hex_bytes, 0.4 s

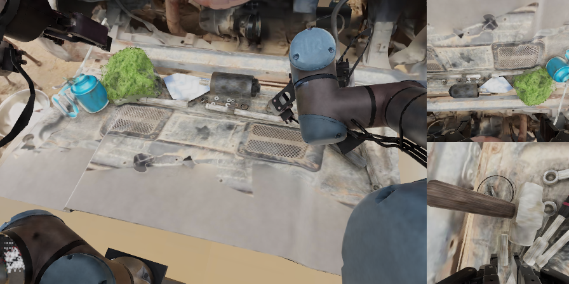R 163 696 457, 14 95 26, -6 27 -96, 21. L -263 342 383, 14 88 44, -95 0 30, 87. Camera 787, -12 88 46, 99 13 0

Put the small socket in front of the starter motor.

801803837800800800C2B80080080080080080000E
